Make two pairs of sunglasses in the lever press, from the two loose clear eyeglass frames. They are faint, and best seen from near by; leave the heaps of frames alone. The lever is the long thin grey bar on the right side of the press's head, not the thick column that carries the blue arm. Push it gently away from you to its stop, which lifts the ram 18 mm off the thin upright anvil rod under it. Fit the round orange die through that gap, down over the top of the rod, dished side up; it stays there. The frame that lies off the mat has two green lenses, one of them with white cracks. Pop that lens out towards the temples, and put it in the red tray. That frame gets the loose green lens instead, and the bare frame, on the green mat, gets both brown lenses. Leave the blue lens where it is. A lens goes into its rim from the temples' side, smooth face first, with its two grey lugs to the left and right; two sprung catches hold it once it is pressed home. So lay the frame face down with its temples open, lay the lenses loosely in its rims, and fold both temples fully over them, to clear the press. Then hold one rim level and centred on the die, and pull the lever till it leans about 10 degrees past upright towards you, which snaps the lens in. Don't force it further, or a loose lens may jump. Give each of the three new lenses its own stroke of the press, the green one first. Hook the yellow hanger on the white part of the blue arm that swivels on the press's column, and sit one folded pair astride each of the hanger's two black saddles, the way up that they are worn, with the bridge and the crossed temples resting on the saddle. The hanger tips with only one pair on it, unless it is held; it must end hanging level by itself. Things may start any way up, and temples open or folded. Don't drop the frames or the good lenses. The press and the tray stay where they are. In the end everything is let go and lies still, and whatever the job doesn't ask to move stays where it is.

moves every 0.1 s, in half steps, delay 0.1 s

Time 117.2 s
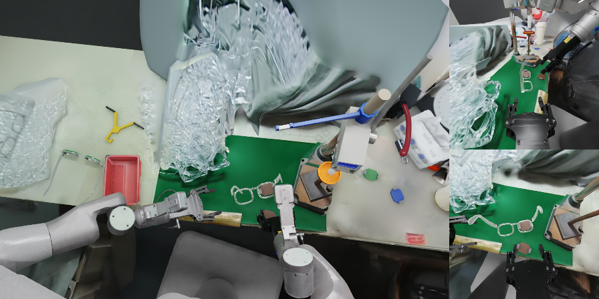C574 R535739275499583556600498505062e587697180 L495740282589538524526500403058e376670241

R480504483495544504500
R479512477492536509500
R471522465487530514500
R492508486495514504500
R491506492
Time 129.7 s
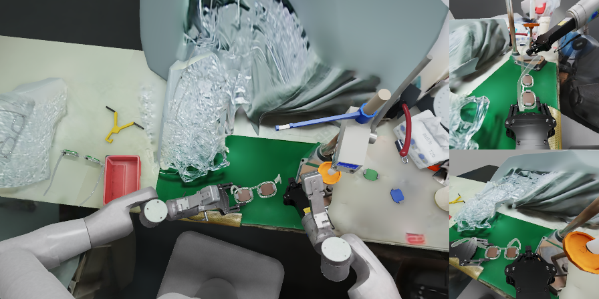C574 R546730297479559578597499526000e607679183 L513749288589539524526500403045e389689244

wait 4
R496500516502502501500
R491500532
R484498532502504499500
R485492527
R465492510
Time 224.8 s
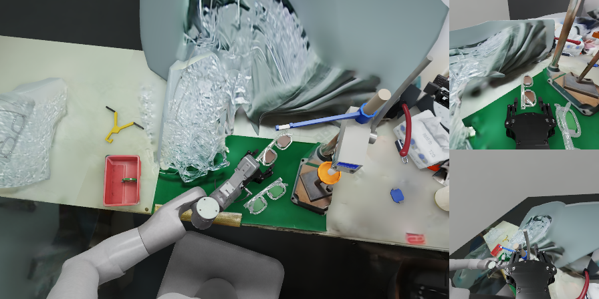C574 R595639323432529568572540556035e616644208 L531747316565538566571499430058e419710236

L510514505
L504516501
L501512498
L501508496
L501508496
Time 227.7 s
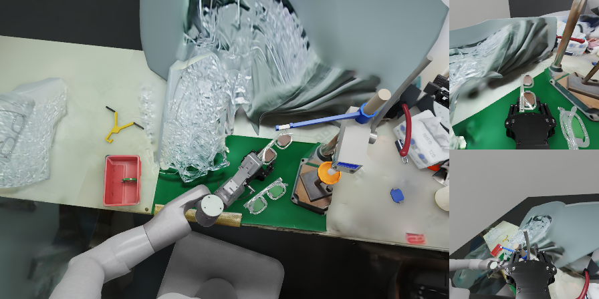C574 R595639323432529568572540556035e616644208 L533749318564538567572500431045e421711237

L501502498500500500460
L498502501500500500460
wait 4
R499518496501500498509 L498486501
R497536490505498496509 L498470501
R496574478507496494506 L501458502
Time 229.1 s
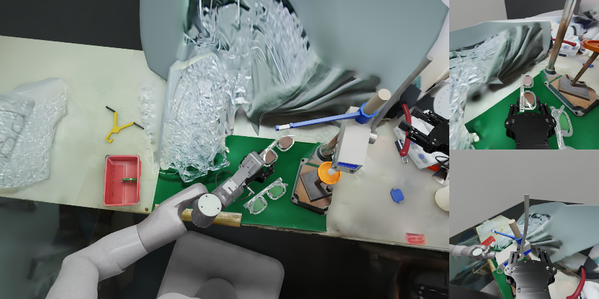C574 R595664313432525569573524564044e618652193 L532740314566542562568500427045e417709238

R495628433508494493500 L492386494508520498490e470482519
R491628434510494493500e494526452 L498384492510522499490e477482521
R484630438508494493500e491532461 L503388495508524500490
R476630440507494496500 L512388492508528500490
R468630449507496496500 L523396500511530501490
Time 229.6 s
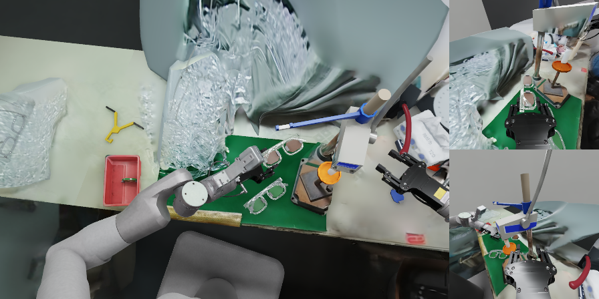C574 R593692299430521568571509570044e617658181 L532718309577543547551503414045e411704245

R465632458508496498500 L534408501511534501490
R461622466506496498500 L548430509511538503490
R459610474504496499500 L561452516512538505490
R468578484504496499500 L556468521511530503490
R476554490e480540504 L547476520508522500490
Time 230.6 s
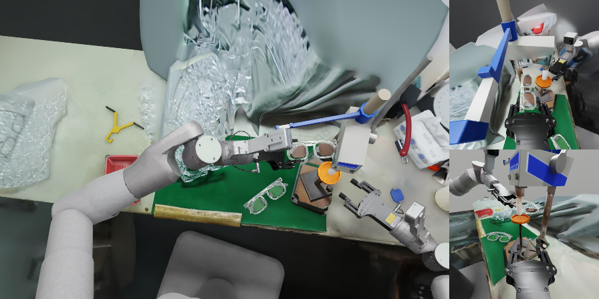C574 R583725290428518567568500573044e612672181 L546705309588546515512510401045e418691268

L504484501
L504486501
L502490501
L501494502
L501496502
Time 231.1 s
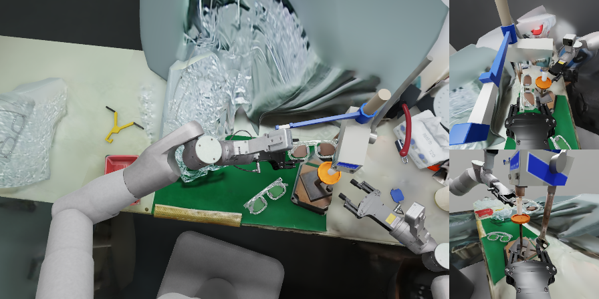C574 R583726289428518567568500573044e612672181 L547704309588545515512511401045e418691268

hold
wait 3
R504486513499502502500 L498500494507500502490
R510472526497502503500 L499502490511500503490
R520440548493502504500 L500508479509502502490
R530416566491504505500 L501510475505500503490
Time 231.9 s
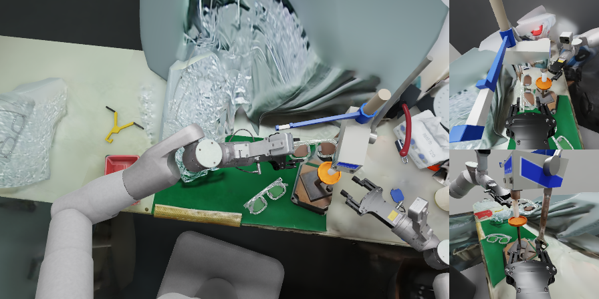C574 R584723293428519567569505572044e612671182 L547702309588544518512517402045e417691268

R537390568491506505500 L500512473
R539380564490506507500 L502510470501502502490
R538370553491504505500 L501512475
R536366546491504505500 L500512479
R534362538491504505500 L499514482
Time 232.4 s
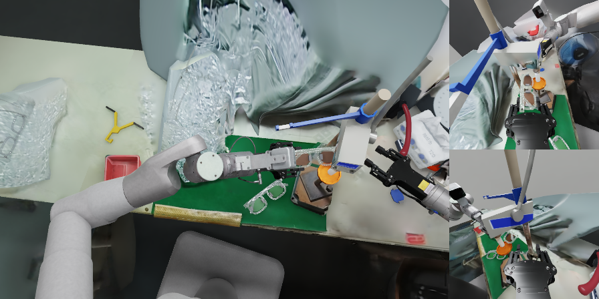C574 R593697307430523568571519567044e615665189 L548703303588544519511520403045e417692267

R528362533489506505500e507474525 L499516482
R524360531492506507500e505474530 L499516484492500500490
R515358529492504507500 L501514483485500500490
R508362533490504507500 L501510483483500499490
R500356537492504507500 L501508483481500499490
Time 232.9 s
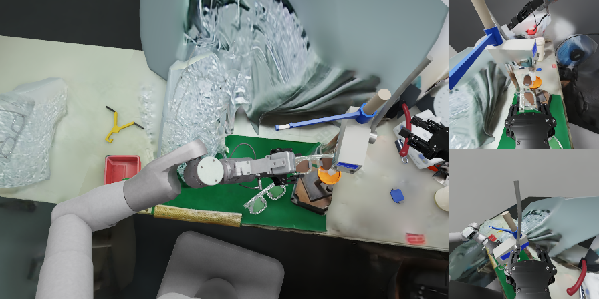C574 R599665314431527567573533560044e616657196 L548705300588545516511514402045e417694265

R490378536493504504500 L499508484483500499490
R485392534495504504500 L501506483487500500490
R478432533497502503496 L501508483489500499490
R475456534 L501504483489500499490
R462492540 L499506488494500500490
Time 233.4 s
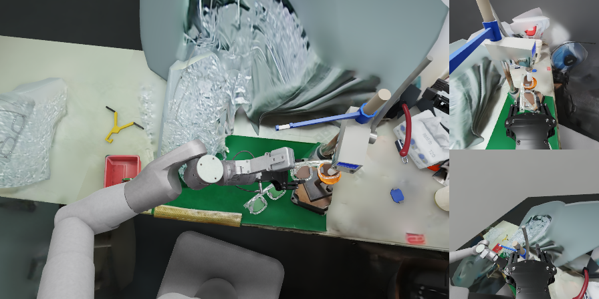C574 R596641322432528568572540556043e615649209 L548706296589545511511502401045e418695263

R453508547 L500504494
R454514541 L499506498e504508493
R461514532 L499506498
R480508516 L501506496
R493502506 L499506496
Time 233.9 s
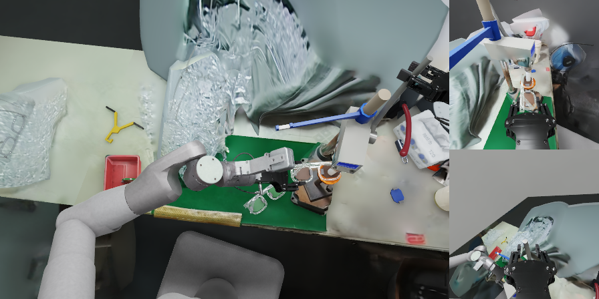C574 R586642332432529567572540556041e612650216 L548706295589545511511501401045e418697262

L499504498
L499504498
hold
hold
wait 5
R499500498500500500475
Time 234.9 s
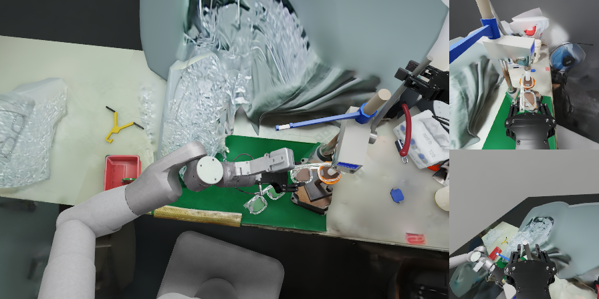C574 R586642332432529567572540556041e611651217 L548706295589545510511500401045e418697262

R499500496500500500475
R499500496500500500484
hold
R498496486508502498500
R495488474518502497500
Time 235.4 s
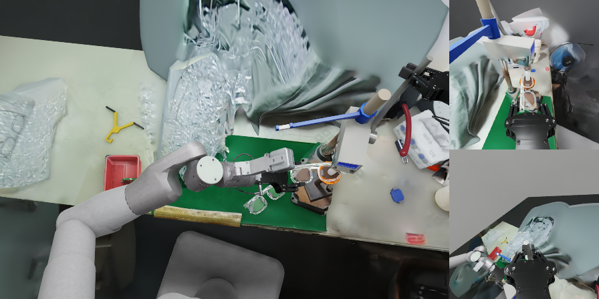C574 R586642332432528568573539556016e612651214 L548706295589545510511500401045e418697262

R489484447533498492500
R483478428545498489500
R481486414549498488500
R477496409550498487500
R477510413545498489500
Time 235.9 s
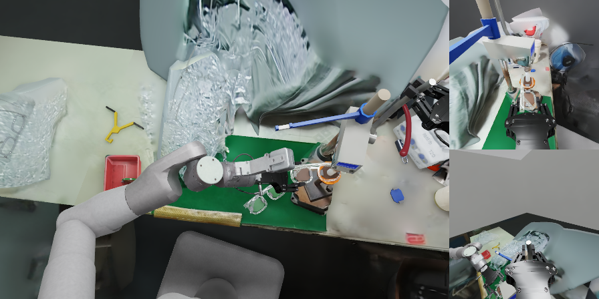C574 R583634318435506576576508565017e616658195 L548706295589545510511500401045e418697262

R478520423536498489500
R484524444525498493500
R489524464513498496500
R492520481
R491516492
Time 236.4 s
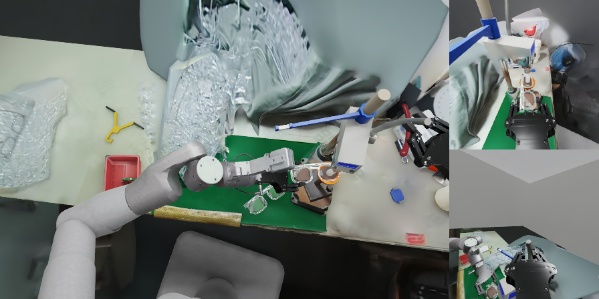C574 R580634304435487575576484563017e617657177 L548706295589545510511500401045e418697262

R493510510488498501500
R495510524478498502500
R502504551465496508500
R512492571456498513500e494520602
R521486586452502514500
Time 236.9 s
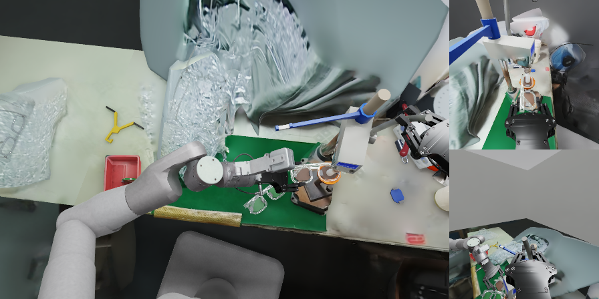C574 R581639310433503575575502566017e617658186 L548706295589545510511500401045e418697262

R522494589450502513500
R518502582455500511500
R515506573460500512500
R511502553471502508500
R508498535483502505500
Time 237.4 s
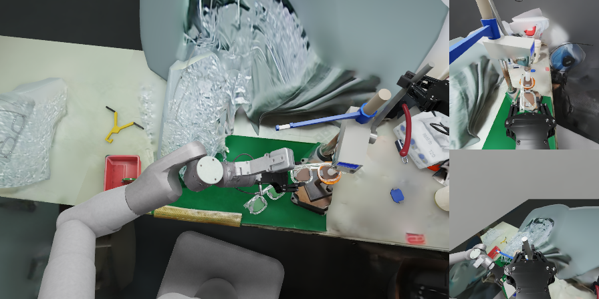C574 R585643329432527568573538558017e613654212 L548706295589545510511500401045e418697262

R505498517492500502500
R506498507
R503494497502502499500
R502494493506502498500
R502498493
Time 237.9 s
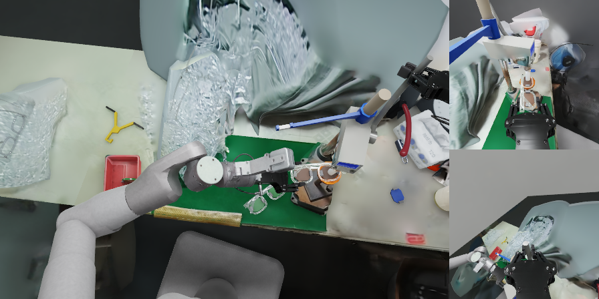C574 R586642332432529567573541555016e611651217 L548706295589545510511500401045e418697262

R501504496
hold
hold
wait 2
L500498500507500502490
L500494500515500502490
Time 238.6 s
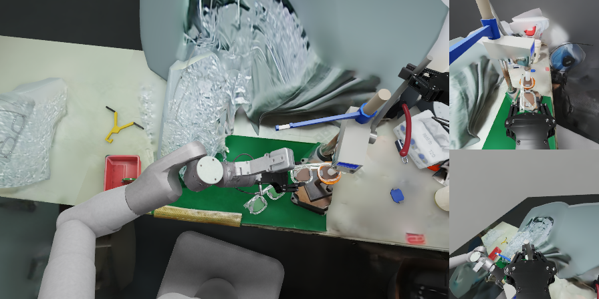C574 R586642332432529568573540556016e611651216 L548706295589545511511501401045e418697262

L500494500517500501490
L500494500517500501490
L500492506515500502490
L498492515513500500490
L498492521508500500490
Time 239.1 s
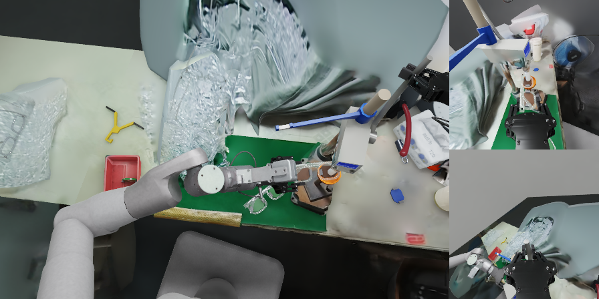C574 R586642332432529568573540556016e612651216 L548705296588545517512514402045e417696263

L498496523
L499496525
L499496525
L499494525
L499492525
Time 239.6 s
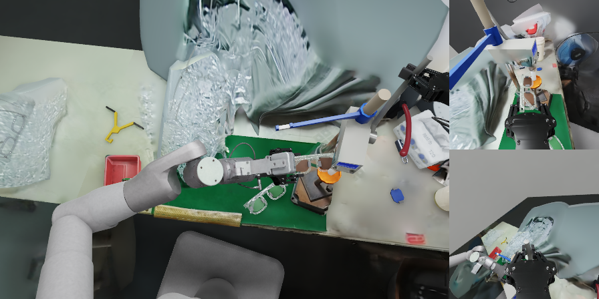C574 R586642332432529568573540556016e612651216 L547705301588545518511517402045e417694265

L500490523
L503490518
L518492513502502493490
L534496509503502489490
L549504504504502486490
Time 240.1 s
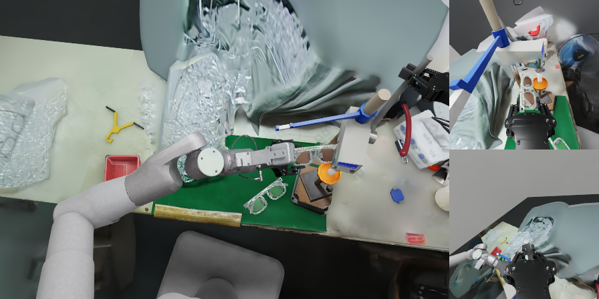C574 R586642332432529568573540556016e612651216 L549704306589542518512517402045e419693266

L561506503503504482490
L554508501502504485490e543522490
L542508502501502489490e538520489
L525502499500502492490
L508500500
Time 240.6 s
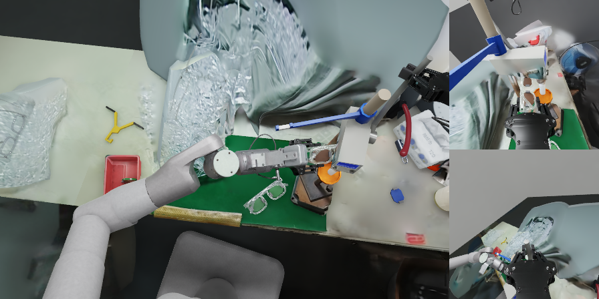C574 R586642332432529568573540556016e612651216 L561705307594531517511519403045e427697265

hold
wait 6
L501500496
L502502493501500496490
L502504487
L501508481
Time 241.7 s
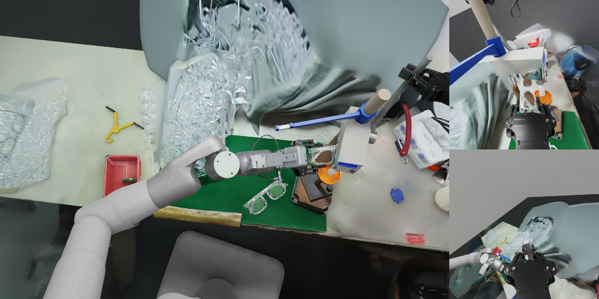C574 R586642332432529568573540556016e612651216 L562705306594528517512519403045e428698264

L503506480496500499490
L503508482492500500490
L505508482485500500490
L508502483483500499490
L508502485485500498490
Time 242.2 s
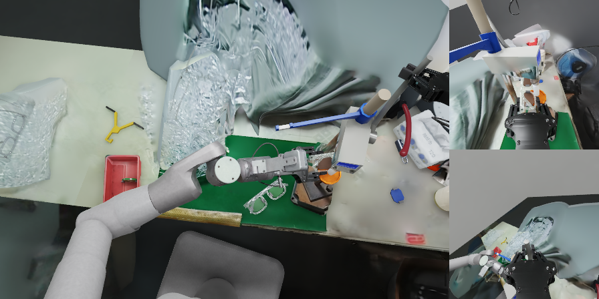C574 R586642332432529568573540556016e612651216 L563707302595529515512512401045e428700262

L511502486487500498490
L511504486487500498490
L511502486489500499490
L506502486494500500490
L504500484
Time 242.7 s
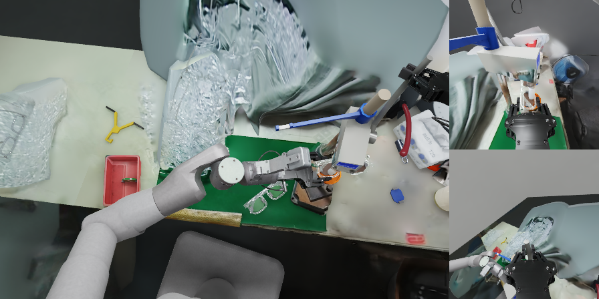C574 R586642332432529568573540556016e612651216 L565707298595528512512501401045e430702260

L503502489
L502502493
L501502498
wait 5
R497492488508500498500
R495486474517500495500
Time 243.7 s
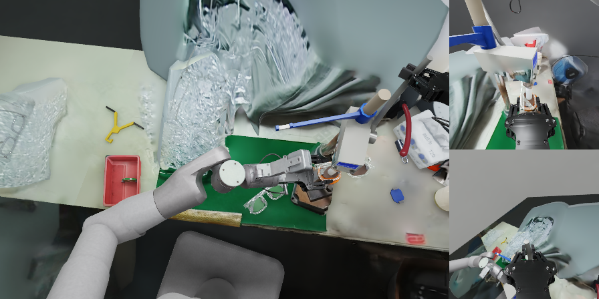C574 R586642331433528568573539556016e612652214 L566707296595528511512500401045e431702259

R487480450533498492500
R482476430545498491500
R479484414550498487500
R476494409552498487500
R475508416545498489500
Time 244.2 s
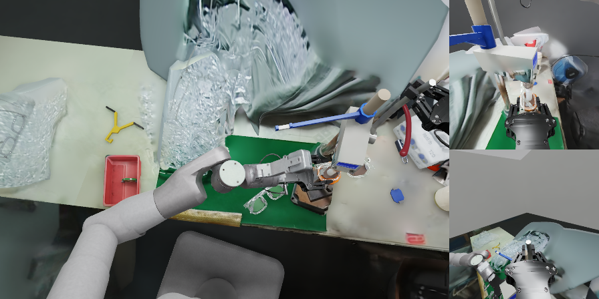C574 R583634317435505576576508565017e616659195 L566707296595528511512500401045e431702259

R478522425536498489500
R484526446524498491500
R487526464513498494500e495504462
R491520484e495510483
R490518493
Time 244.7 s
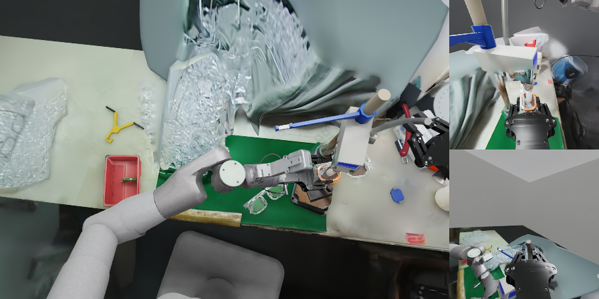C574 R581634304435488575576484563017e617659178 L566707296595528511512500401045e431702259

R493512510488496501500
R495510526478496504500
R502502551467498508500
R512492571457500510500
R521488586452500514500
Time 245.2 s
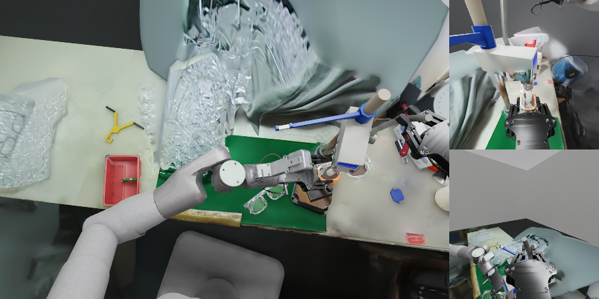C574 R581639310434503575575502566017e616660186 L566707296595528511512500401044e431702259

R523494591450500515500
R518502584455502511500
R514504575459502510500
R509502552471500508500
R506498536483500505500
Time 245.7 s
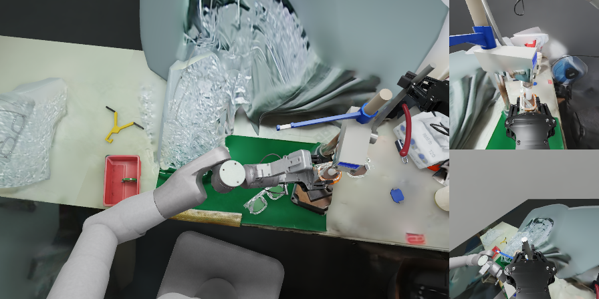C574 R585643329432527568573538557017e613654212 L566707296595528511512500401044e431702259

R506498519492500500500
R503494510
R502492499504502499500
R500494494506502498500
R500498494
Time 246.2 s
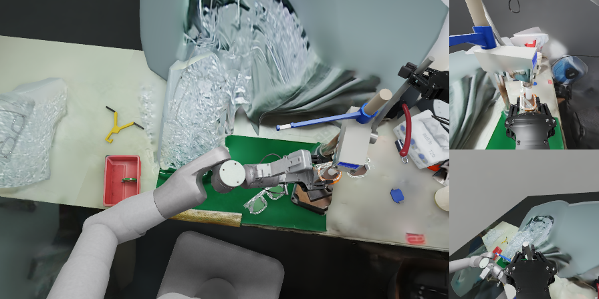C574 R586642332432529567573541555016e611651217 L566707296595528511512500401044e431702259

hold
hold
hold
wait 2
R500500500500500500520 L500498500506500500490
R500500500500500500520 L500496500513500502490
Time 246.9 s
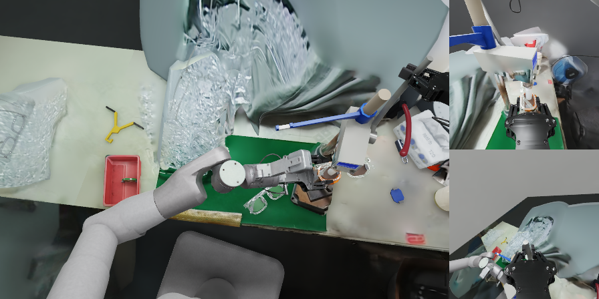C574 R586642332433529568573540555019e611652216 L566707296595528512512501401044e431702259

R510496491500500500513 L499494498515500502490
R519492480 L499492498517500501490
R536486467 L499492504515500500490
R544482458 L498492509511500501490
R542486465 L492496515506500500490
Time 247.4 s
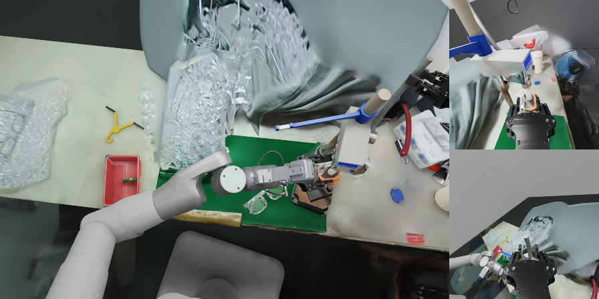C574 R590640327432528568572540556035e613650213 L566706297595528516512513402044e429701260

R530490475 L488496516504500501490
R515496487e508482483 L487498518
R505500496e507484490 L485496521504500499490
R504502499 L488496524
L493496527
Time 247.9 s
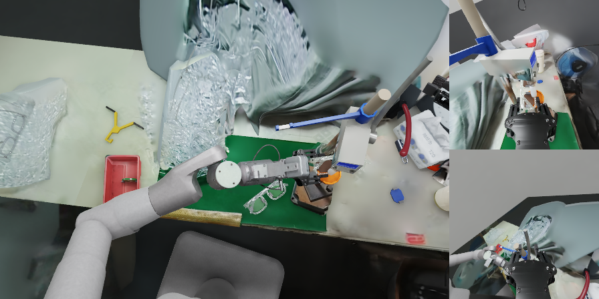C574 R595639322432529568573540556035e615647208 L563706301595528516512516402044e427700262

L495492526
L497490526
L490492517
L484492511
Re503486495 L463492502
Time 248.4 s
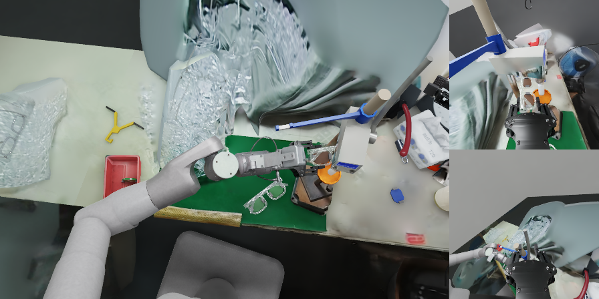C574 R595639322433529568573540555035e616647208 L561705306594528517512517402044e426698263

Re505486494 L445492497
R504500499 L432496495
L427498494e441500469
L426498495e440498465
L426496495
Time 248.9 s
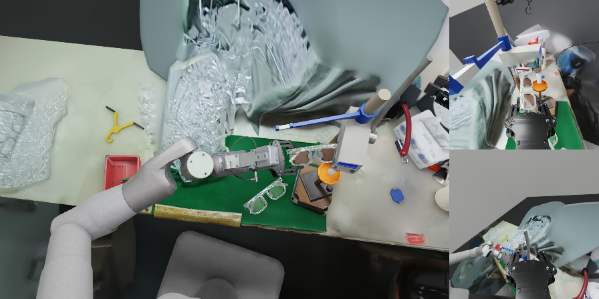C574 R595638322433529568573540555035e616646207 L546704305595528516512517402044e414697259

L438496495
L453498495
L476500497
L491500498
hold
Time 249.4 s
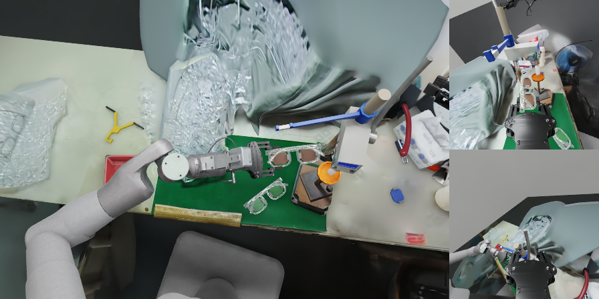C574 R595639322433529568573540555035e616645207 L534704305594528517512517402044e403695255

hold
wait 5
R496512487504500499526 L493492498502504508490
R492526471508498498526 L486486496506508515490
R486556444509498495517 L473472493514514525490
R478576425513500494500 L463468488516518535490
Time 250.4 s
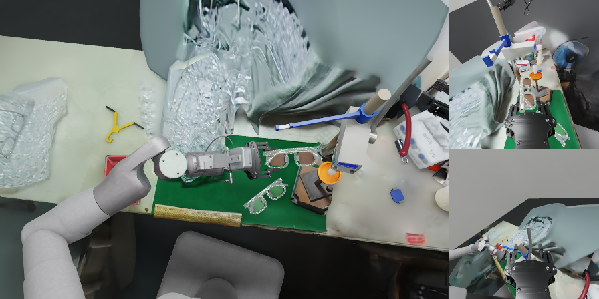C574 R593641318432526569573536558060e617647200 L532702303593535513506520402044e402691257

R471594408512500492500 L459464489519520538490
R468606403512498490500 L458470485521522542490
R462608405511498488500 L460478483521522544490
R459608408509498487500 L461482482523522543490
R449610411509498487500 L465492481523524543490
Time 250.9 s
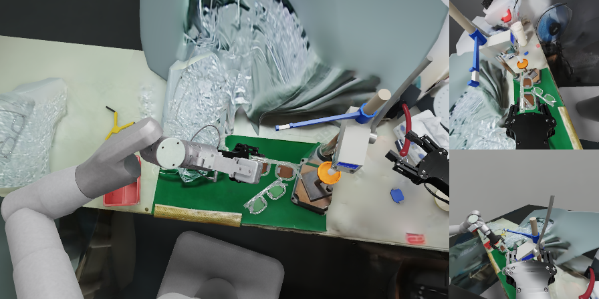C574 R584659297433518572574518564062e618644172 L521698297575566503477531408044e400675270

R444606414511498488500 L467496478521524544490
R433606422511496488500 L469502478521522544490
R427602430511496488500 L470506477521524542490
R418598441512496490500 L475508478518522541490
R413596451514496492500 L478510481517520537490
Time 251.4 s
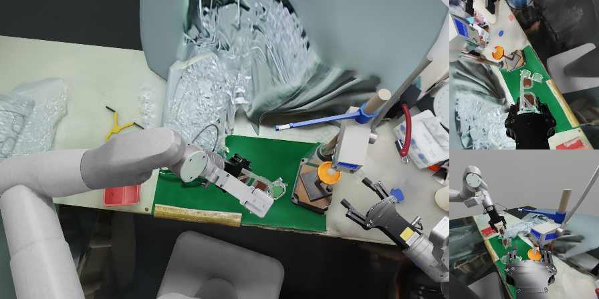C574 R569684279434515574574498567062e616635163 L511700290543590504445529422044e406658281

R402592464515494496500 L485506486514514525490e530428523
R395590475514494498500 L490504493509510518490e518434513
R391582490514494498500 L493500504507504510490
R388578501515492500500
R396570514515494502500e466636518
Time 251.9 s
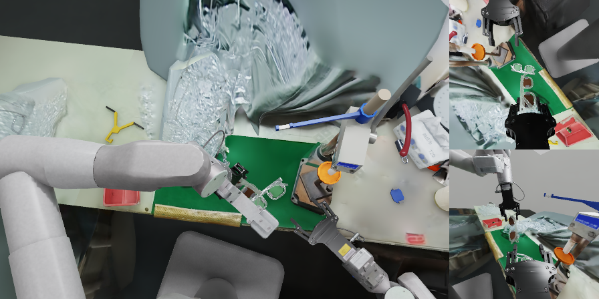C574 R544706273432509573570481569062e616651169 L508702287527596508433525430044e412645285

R402564520513496502500e454634513 Le498466501
R432548516507500504500 Le498460499
R451532512505498503500 L496496509
R478516509
R492506502
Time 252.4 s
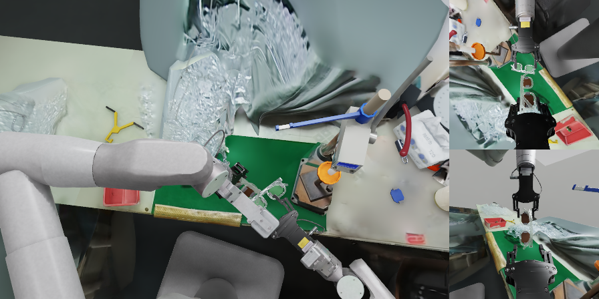C574 R526717277429502570568475569062e609674173 L508701288527596508433525430044e412641285

hold
hold
hold
hold
hold
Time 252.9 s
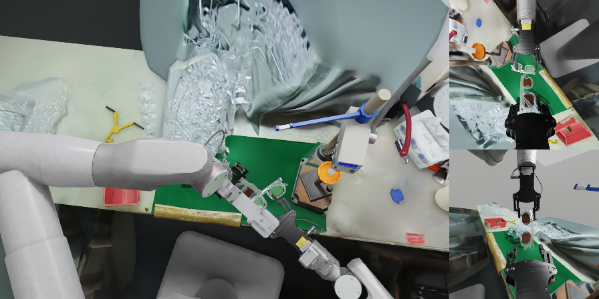C574 R525718277429501570568475569062e609676174 L508701287527596508433525430044e412641285

hold
hold
R484504515
R467506530
R459500539
R459498539
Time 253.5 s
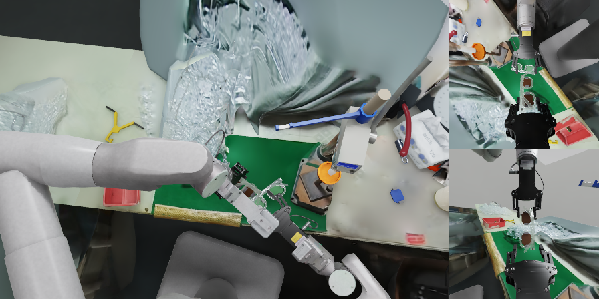C574 R522719281429502571568475569062e607679176 L508701287527596508433525430044e412641285

R465498531
R471496523
R482498511501500502460
R492498502501500502460
R498500499500500500460
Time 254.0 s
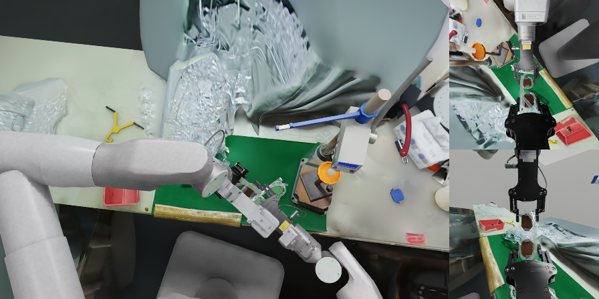C574 R516719287429501571568475569048e603685181 L508701288527596508433525430044e412641285

R500500500500500500460
R500500500500500500460
R498500499500500500460
hold
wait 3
L500500500500500500516
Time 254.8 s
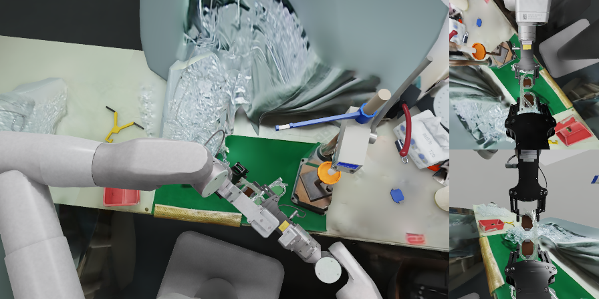C574 R516719287430501571568475568046e603685181 L508701288527596508433525430044e412641285

L500500500500500500516
L500500500500500500514
hold
hold
hold
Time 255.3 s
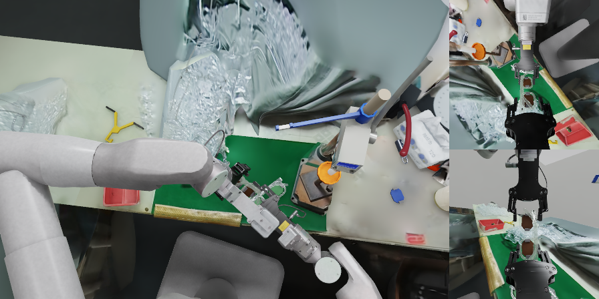C574 R516719287430502571568475568046e603685181 L508701288527596508433525430059e412640285

hold
L498486499
L493470498
L487446498
L482432497e479444485
L488440501e483442484
L490456507
